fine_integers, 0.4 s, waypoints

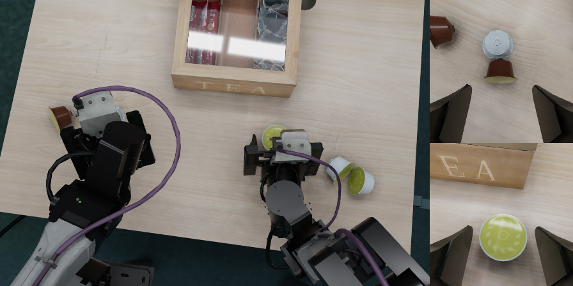R 306 -67 36, 95 16 -28, 18 -98 2, 80. L 250 224 75, 67 28 -68, 39 -92 0, 78. Camera 98 21 950, 20 3 -98, 14 -99 0
30569,-6682,3580,-24286,-2318,-18296,7991,24984,22410,7476,-26898,-5401,-11679,7806

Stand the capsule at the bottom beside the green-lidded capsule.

29693,-6991,5752,-24416,-2414,-18209,8006,25955,22754,4429,-26830,-5366,-11674,7828
